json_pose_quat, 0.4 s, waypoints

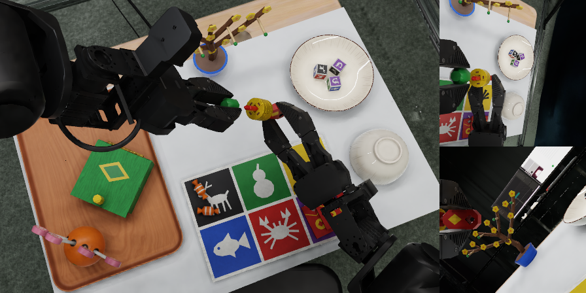R 404 -63 166, 87 50 0, -38 66 -64, 28. L 383 26 259, 20 -60 -77, -89 -43 11, 24. Camera 150 39 877, 26 0 -96, -1 -100 0
{"right": {"position": [0.404, -0.063, 0.166], "rotation": [0.704, -0.405, 0.581, -0.063], "gripper": 0.028}, "left": {"position": [0.383, 0.026, 0.259], "rotation": [0.220, 0.807, -0.485, 0.254], "gripper": 0.024}}

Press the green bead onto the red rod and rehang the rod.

{"right": {"rotation": [0.704, -0.405, 0.580, -0.063], "gripper": 0.000}, "left": {"position": [0.383, 0.017, 0.260], "rotation": [0.230, 0.799, -0.489, 0.262], "gripper": 0.000}}
